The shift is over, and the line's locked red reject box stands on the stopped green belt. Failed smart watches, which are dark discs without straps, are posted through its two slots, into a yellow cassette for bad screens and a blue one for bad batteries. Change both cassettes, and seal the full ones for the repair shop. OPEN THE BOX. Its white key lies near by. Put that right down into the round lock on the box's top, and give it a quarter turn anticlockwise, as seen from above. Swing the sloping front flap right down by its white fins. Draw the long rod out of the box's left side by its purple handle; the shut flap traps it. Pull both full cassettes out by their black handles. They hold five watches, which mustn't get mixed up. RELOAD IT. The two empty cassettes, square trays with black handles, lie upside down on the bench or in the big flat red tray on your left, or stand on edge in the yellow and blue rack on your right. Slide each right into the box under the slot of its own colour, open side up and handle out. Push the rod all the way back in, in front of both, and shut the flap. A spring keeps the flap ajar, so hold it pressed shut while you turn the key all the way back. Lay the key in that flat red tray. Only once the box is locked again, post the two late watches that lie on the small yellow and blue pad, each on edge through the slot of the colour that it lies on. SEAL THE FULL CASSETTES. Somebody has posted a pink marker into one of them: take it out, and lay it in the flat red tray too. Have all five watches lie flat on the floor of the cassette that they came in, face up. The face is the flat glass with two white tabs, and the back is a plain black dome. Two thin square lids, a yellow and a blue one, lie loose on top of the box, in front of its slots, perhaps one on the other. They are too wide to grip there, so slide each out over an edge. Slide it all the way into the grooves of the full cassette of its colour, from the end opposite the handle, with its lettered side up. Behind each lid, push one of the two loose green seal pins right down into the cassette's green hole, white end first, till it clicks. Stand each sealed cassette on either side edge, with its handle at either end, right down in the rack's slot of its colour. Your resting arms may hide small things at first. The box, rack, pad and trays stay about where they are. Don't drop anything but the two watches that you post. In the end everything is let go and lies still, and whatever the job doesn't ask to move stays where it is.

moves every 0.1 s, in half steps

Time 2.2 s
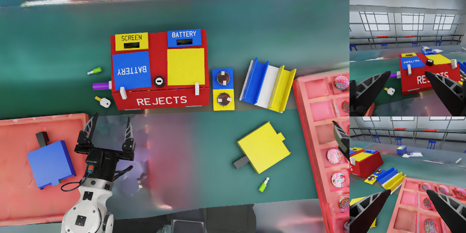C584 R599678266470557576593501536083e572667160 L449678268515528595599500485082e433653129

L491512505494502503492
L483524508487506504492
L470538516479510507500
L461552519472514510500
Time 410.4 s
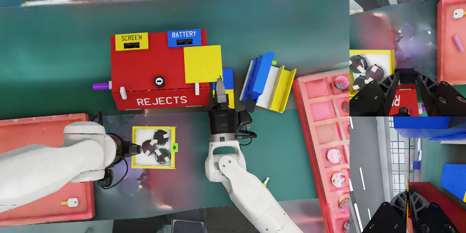C584 R519691298495500600500600500003e571669175 L452690248500600501400500501032e394580217

R500486500
R504478503
R507474507
R511472510
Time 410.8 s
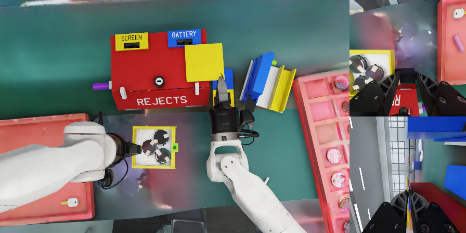C584 R520688299495501600500600499003e573669175 L452690248500600501400500501032e394580217

R509476507
R505476505
R504472503
R505466505
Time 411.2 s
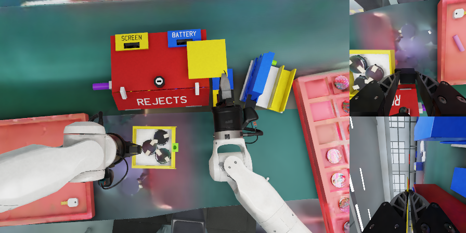C584 R521683300495501600500600499003e575668176 L453690248500600501400500501032e394580217

R505466505
R503466504
R504466503
R504472503
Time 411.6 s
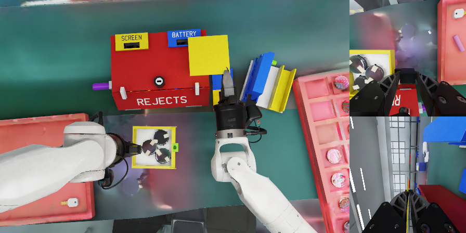C584 R522677300495501600500600499003e577667176 L453689248500600501400500501032e394580217

R502472502
R500470502
R500466502e498500498
R500466500e497502496
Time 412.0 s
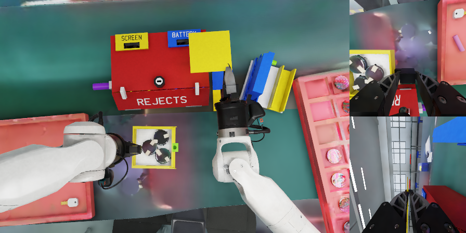C584 R522672301495500600500600500003e578666177 L453689248500600501400500501032e394580217

R500470498
R498480498
R500478500
R500472500
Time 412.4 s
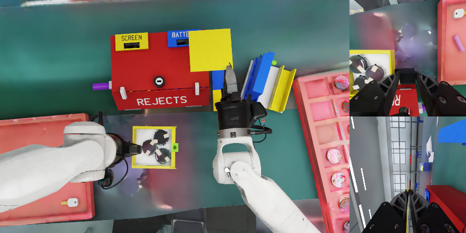C584 R522667300495501600500600499003e578666177 L453689248500600501400500501032e394580217

R500476502
R500488502
Re491504495
Re491504493
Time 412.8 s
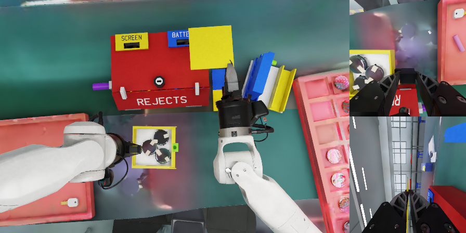C584 R522665301495500600500600500003e578666177 L453689248500600501400500501032e394580217

hold
hold
R498500498e496502497
R496498499503500496498e498502500
R492496499503498492498e500500502
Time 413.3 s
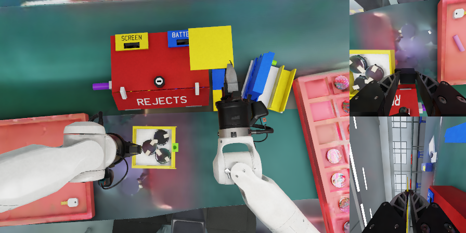C584 R522665300495499600502600501003e578666177 L453689248500600501400500501032e394580217

R488496500506496487498e505498507
R486494500506496483498e507496509
R484492500507494479498e511496512
R482490500509494475498e512494514
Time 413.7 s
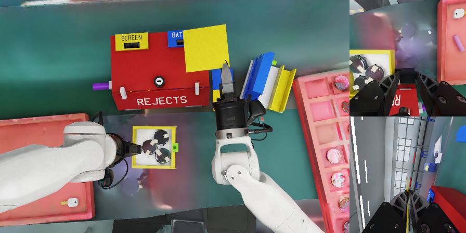C584 R519663300491495599515599506003e580665178 L453689248500600501400500501032e394580217

R480490499512494471498e514492516
R478492497512492467498e514492518
R476492497515492464498e516490518
R476492497515492462498e517488521
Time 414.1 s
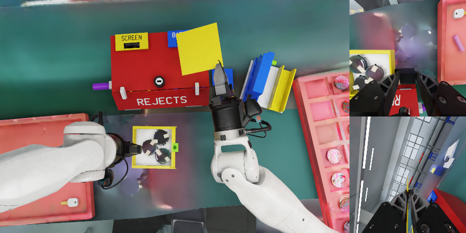C584 R514661299484488598538591517003e583664182 L453689248500600501400500501032e394580217

R475492495518492460498e517488522
R477490493520494458498e519486523
R475494491520494454498e519484523
R475494489523494453498e521482523
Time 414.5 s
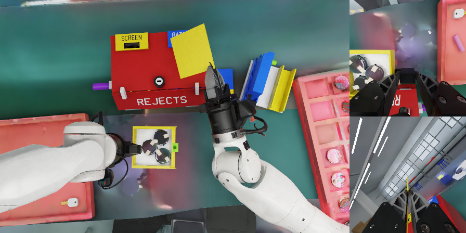C584 R510659297474480595563571532003e587660186 L453689248500600501400500501032e394580217

R479496489525494453498e521482523
R480498487527494451498e521480521
R482498485529496451498e521478521
R484500482531496452498e523476521
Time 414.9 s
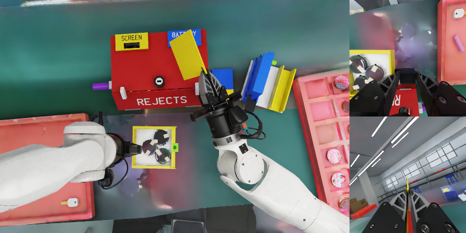C584 R505658294463472589581537546003e591656191 L453689248500600501400500501032e394580217

R485500480531494450498e523474521
R487502478533496450498e524474519
R489502474537496452498e522474519
R490508470537494452498e522472517
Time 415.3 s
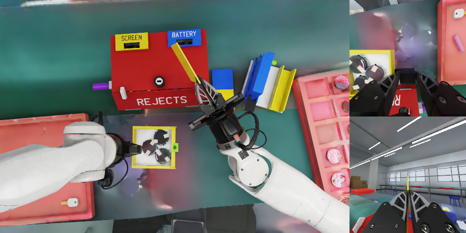C584 R502658288449466579585494553003e596651194 L453689248500600501400500501032e394580217

R492510469537494452498e522470515
R494510467538494455498e522470515
R497512463540492457498e520470513
R499516462540490459498e521470511
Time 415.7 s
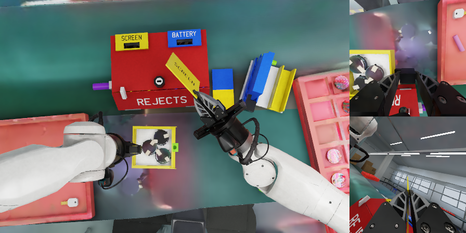C584 R501660280433464565573453550003e601645197 L453689248500600501400500501032e394580217

R502518458538490461498e519470509
R504522456537488463498e519470507
R506524452537486465498e517472506
R508528453537486467498e517472506
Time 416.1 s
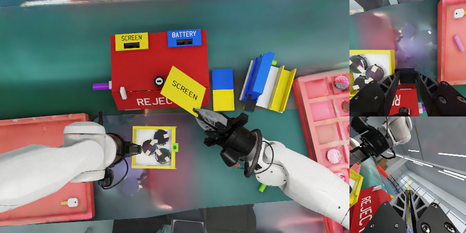C584 R501664270418468548552424538003e605639198 L453689248500600501400500501032e394580217

R511530451535486468498e516472504
R515532450532484472498e516474502
R519534450530482474498e514474500
R519536450528482473498e514476500
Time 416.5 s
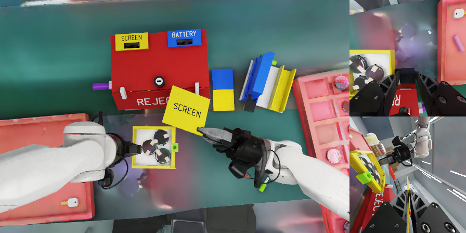C584 R504671258408477530531408524003e608633199 L453689248500600501400500501032e394580217

R521534450526484475498e512476498
R525534453523484479498e512478498
R526532455521484481498e510480497
R526532459519484482498e508482497
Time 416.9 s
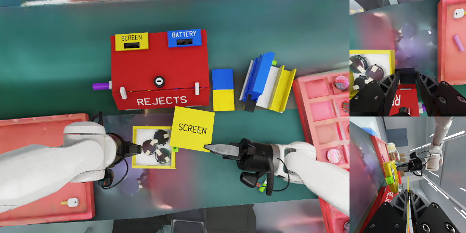C584 R509678248402488515514402511003e610629198 L453689248500600501400500501032e394580217

R523530461516484484498e508484497
R523526465514486486498e506486497
R522522471512488489498e506488497
R519518476509490491498e504490499
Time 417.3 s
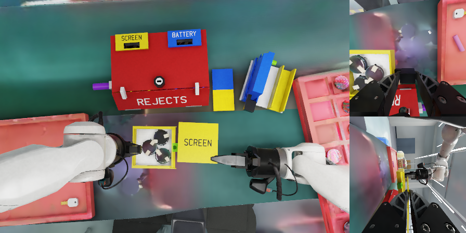C584 R513683240400496505504400503003e611626197 L453689248500600501400500501032e394580217

R517516480507492493498e504492499
R512510485507496495498e502494498
R507506493e502496498
Re500500500
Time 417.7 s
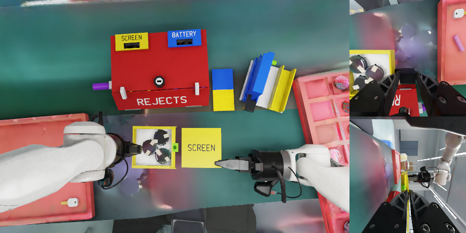C584 R516685238400499502501400500003e612625197 L453689248500600501400500501032e394580217

hold
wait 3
R490502501
R482504502
R478504501
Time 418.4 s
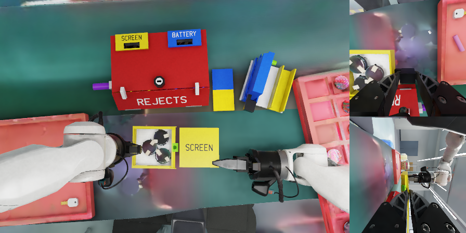C584 R514686238400499502501400500003e611626198 L453689248500600501400500501032e394580217

R486502500
R486502498
R484502500
R482502500
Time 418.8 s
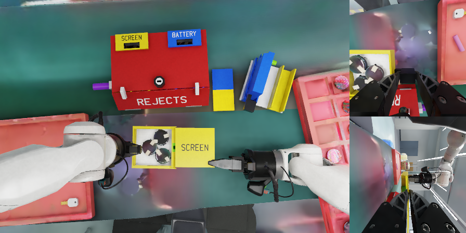C584 R511686238400499502501400500003e611627199 L453689248500600501400500501032e394580217

R488502500
R490504499
R490508499
R492506499
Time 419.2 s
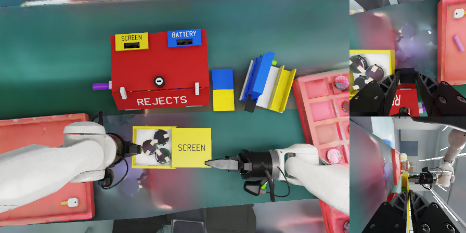C584 R509687238400499502501400499003e610628199 L453689248500600501400500501032e394580217

R494504499
R492502501
R490502501
R488500498
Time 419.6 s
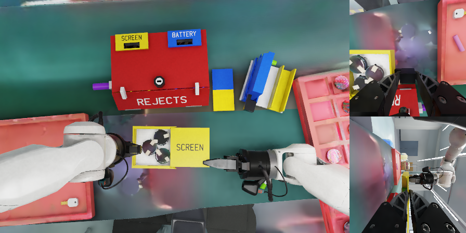C584 R508687238400499502501400499003e609629200 L453689248500600501400500501032e394580217

R488500498
R488500498
R490500499
R490500499
